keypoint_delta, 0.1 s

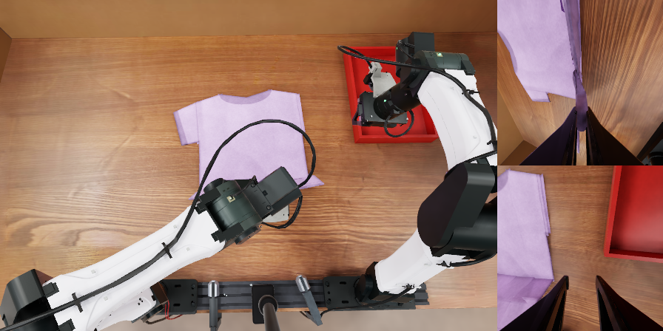R 271 657 328, -21 97 12, 98 20 3, 28. L -21 637 133, -5 94 35, 5 35 -93, 11. Camera 791, 0 95 31, 100 0 0

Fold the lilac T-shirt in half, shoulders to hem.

R500500500504501500495499500 L503517456499487538498491515
